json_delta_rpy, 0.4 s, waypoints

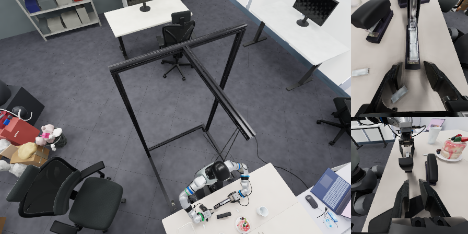R 231 -131 72, 7 92 -39, 100 -8 -3, 20. L 230 78 13, -3 -76 -65, -100 2 2, 48. Camera 138 -433 1800, -44 23 -87, 47 88 0

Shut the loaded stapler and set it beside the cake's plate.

{"right": {"position": {"x": -9.0, "y": 14.0, "z": -3.1}, "rotation": {"roll": 0.7, "pitch": -0.9, "yaw": 2.1}, "grip": 0.25}, "left": {"position": {"x": -0.3, "y": -0.3, "z": 0.0}, "rotation": {"roll": 0.1, "pitch": -0.1, "yaw": -0.1}}}
